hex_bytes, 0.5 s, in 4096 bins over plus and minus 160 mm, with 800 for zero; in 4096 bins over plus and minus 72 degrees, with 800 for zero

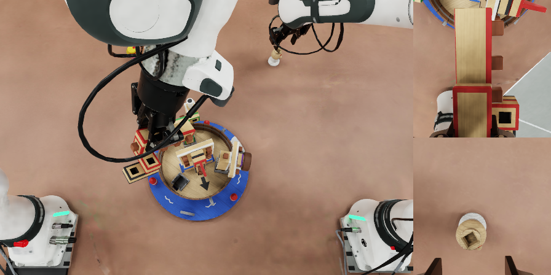R 284 731 613, 2 100 1, 95 -3 32, 66. L -116 437 146, -38 87 -33, 55 -8 -83, 32. Camera 849, 0 95 32, 100 0 0

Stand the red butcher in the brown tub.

7FC8028288037F77FB4126F69178FCA57673A3BFEB
